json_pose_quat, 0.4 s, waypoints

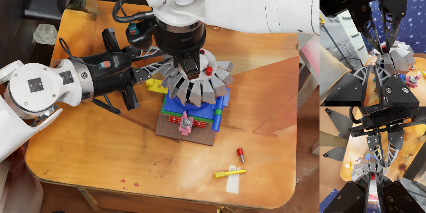R 469 -32 235, 0 -4 -100, 97 24 -1, 11. L 500 4 195, 39 -87 -31, -90 -29 -31, 9. Camera 95 19 924, 39 -1 -92, -2 -100 0
{"right": {"position": [0.469, -0.032, 0.235], "rotation": [0.013, 0.616, 0.788, -0.017], "gripper": 0.011}, "left": {"position": [0.500, 0.004, 0.195], "rotation": [0.231, 0.598, -0.547, 0.539], "gripper": 0.009}}

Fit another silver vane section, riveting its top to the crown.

{"right": {"gripper": 0.000}, "left": {"position": [0.495, 0.019, 0.201], "rotation": [0.230, 0.598, -0.546, 0.539], "gripper": 0.006}}
